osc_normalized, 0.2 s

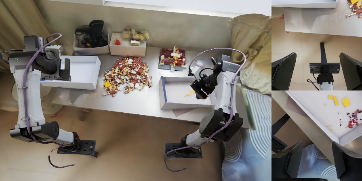R 277 -383 192, 19 22 -96, 77 -64 0, 60. L 275 349 304, 47 0 -88, -3 -100 -1, 87. Camera -122 -21 932, 48 0 -88, 3 -100 2

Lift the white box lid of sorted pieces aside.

[0.006, -0.023, -0.100, -0.008, 0.034, 0.224, -0.24, 0.000, 0.000, 0.000, 0.000, 0.000, 0.000, -1.00]
